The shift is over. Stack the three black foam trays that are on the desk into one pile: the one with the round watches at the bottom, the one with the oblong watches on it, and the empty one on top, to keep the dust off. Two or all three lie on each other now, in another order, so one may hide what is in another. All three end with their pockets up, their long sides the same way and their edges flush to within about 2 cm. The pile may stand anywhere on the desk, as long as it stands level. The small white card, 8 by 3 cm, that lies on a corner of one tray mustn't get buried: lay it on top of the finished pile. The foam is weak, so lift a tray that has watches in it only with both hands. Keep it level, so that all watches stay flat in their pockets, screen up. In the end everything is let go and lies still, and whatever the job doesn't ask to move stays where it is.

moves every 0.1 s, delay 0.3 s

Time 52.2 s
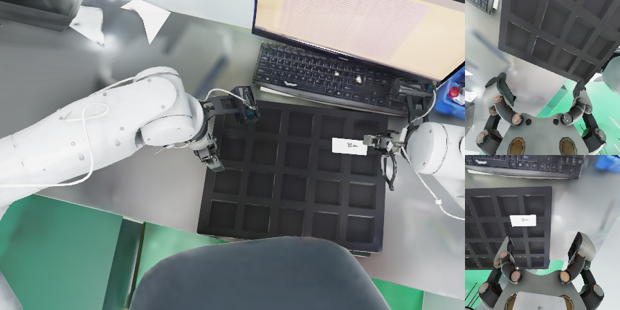C576 R587700309505594532599499487116e636642230 L491699310525596508528500404120e410622264

R506496498
R506496498501500499500
R505496499
R506496499502500499500
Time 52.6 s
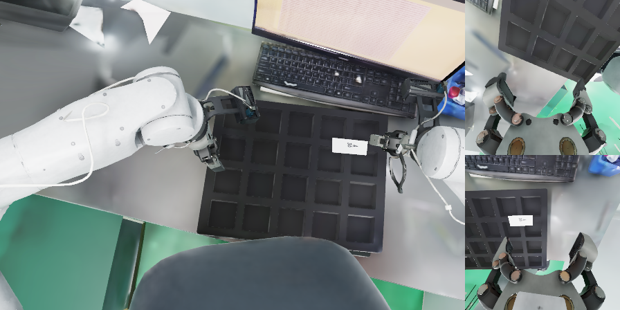C576 R589698309505594535599500487119e637640226 L491699310525596508528500404120e410622264

R505496499
R503498498
hold
hold
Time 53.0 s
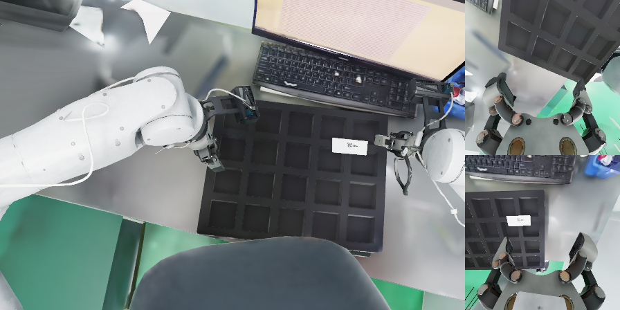C576 R591696309506593537599499487119e637638224 L491699310525596508528500404120e410622264

hold
hold
hold
hold
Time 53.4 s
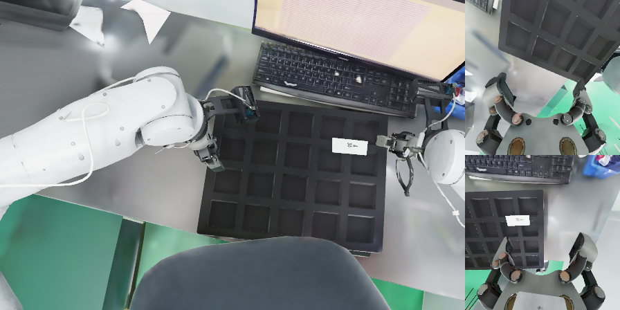C576 R592696308506593537599499487119e637638224 L491699310525596508528500404120e410622264

hold
hold
hold
hold
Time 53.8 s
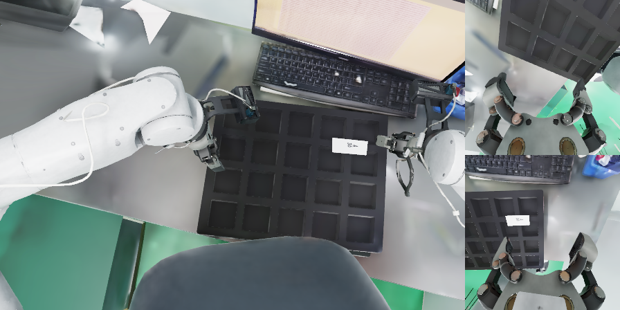C576 R592696308506593537599499487119e637638224 L491699310525596508528500404120e410622264

hold
hold
hold
hold
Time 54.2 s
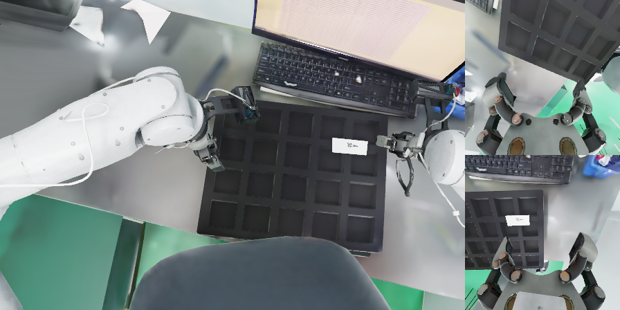C576 R592696308506593537599499487119e637638224 L491699310525596508528500404120e410622264

done
